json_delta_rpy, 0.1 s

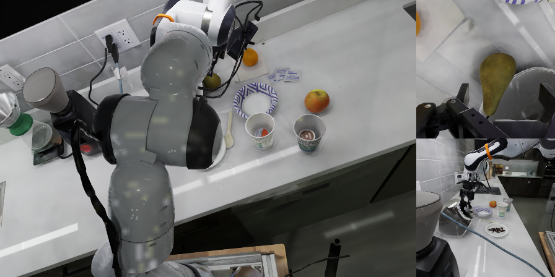R 686 -147 122, 6 27 -96, -86 51 8, 83. Camera -46 -298 925, 48 20 -85, -5 -97 -26

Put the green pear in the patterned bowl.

{"arm": {"position": {"x": -0.8, "y": 2.5, "z": -3.4}, "rotation": {"roll": 0.7, "pitch": 0.2, "yaw": 0.4}}}
